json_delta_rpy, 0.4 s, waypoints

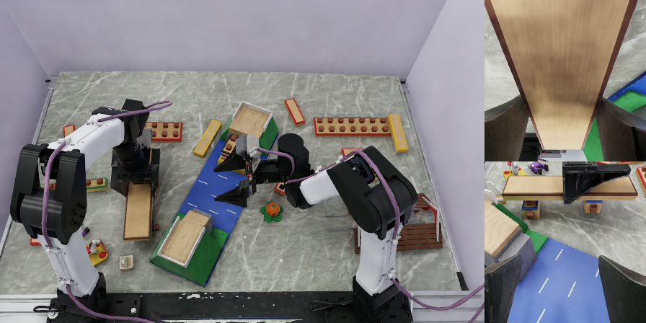R 279 32 114, -3 100 -8, 100 3 0, 78. L 288 232 54, 0 -3 -100, 5 -100 3, 64. Camera -189 9 974, 52 -4 -85, -2 -100 3

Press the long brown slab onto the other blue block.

{"right": {"position": {"x": 0.0, "y": 0.0, "z": 0.2}, "rotation": {"roll": 0.1, "pitch": -0.1, "yaw": 0.0}}, "left": {"position": {"x": -2.2, "y": -1.0, "z": 2.5}, "rotation": {"roll": 0.0, "pitch": 0.0, "yaw": 0.3}, "grip": 0.27}}
